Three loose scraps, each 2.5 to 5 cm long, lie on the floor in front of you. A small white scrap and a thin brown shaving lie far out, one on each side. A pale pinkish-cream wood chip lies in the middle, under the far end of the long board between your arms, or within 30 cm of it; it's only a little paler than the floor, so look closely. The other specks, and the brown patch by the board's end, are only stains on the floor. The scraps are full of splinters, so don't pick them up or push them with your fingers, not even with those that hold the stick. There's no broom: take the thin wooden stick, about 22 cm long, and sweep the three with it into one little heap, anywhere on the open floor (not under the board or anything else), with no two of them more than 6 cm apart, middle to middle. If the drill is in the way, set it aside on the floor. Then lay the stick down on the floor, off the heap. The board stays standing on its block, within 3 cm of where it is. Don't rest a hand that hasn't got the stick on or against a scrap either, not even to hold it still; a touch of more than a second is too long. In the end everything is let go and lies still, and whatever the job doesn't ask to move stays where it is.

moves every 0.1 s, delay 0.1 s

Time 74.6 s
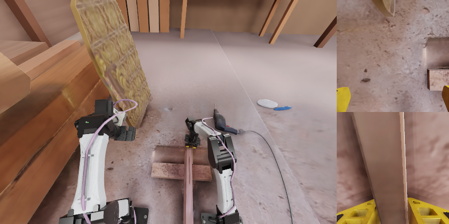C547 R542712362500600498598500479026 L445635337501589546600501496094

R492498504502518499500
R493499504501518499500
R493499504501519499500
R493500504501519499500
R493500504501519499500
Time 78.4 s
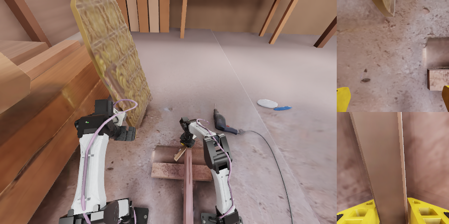C547 R534712363500600500572500430026 L445635337501589546600501496094

R493495501499514501500
R491495501499517501500
R490495500499518501500
R489495500499519501500
R488495500499519501500
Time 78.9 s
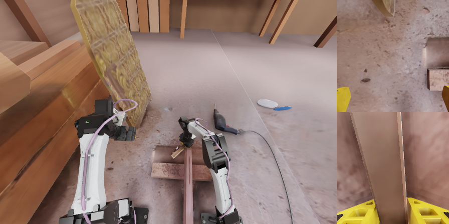C547 R533712364501600500561499420027 L445635337501589546600501496094

R488496499498520502500
R488496498498520502500
R488496498498520502500
R488496498498520502500
R488496498498520503500
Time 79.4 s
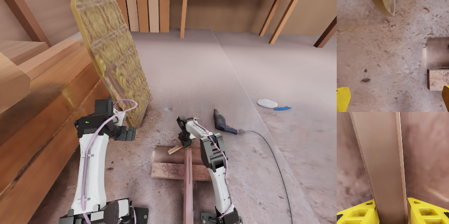C547 R530712367502600501542500409027 L445635337501589546600501496094

R488496498497519503500
R487496498497518503500
R487496501497514503493
R487496503497511503493
R488496505497507503488
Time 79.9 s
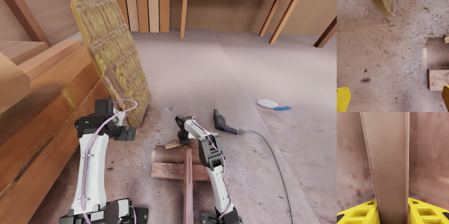C547 R528712370503600502524501403024 L445635337501589546600501496094

R489496505497504503489
R494488492497502503489
R498480480496501503490
R506478476496497502490
R511477476495493502490
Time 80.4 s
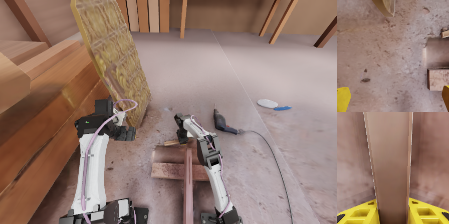C547 R527712372502600502520502402024 L445635337501589546600501496094

R513475481496491503490
R513474485498490503490
R510474488499493503490
R509474491499494503490
R508473494500494503490
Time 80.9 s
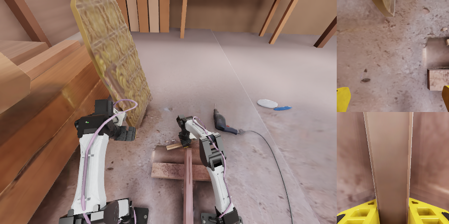C547 R531712367503600498529498404024 L445635337501589546600501496094

R509473495500493503490
R511473494500493503490
R512472494501493504490
R509472494501494504490
R505472495501496504490
